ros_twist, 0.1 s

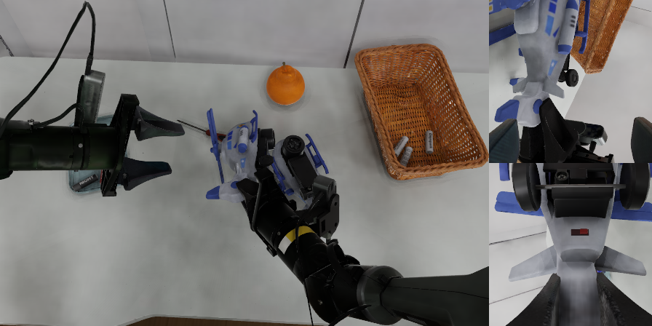R 305 19 147, 72 57 -38, -36 -16 -92, 16. L 323 134 230, 31 -83 -47, 44 -31 84, 66. Camera 16 0 761, 48 4 -88, 7 -100 0

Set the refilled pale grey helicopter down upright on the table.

right_twist: {linear: {x: -0.063, y: 0.056, z: 0.097}, angular: {x: 1.06, y: 0.36, z: -0.16}}
right_gripper: {position: 0.000}
left_twist: {linear: {x: 0.000, y: 0.000, z: 0.000}, angular: {x: 0.00, y: 0.00, z: 0.00}}
left_gripper: {position: 0.066}
